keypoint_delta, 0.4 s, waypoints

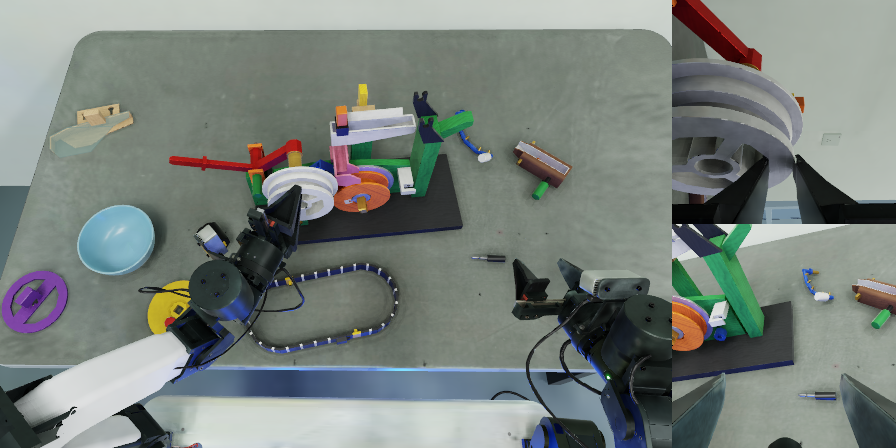R 278 649 239, -23 45 87, 95 28 10, 69. L -64 618 335, 44 -3 90, -3 -100 -1, 16. Camera 851, -1 90 43, 100 1 0

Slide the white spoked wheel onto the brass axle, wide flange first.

R500500500496499500505501501 L498490502498511501496479502
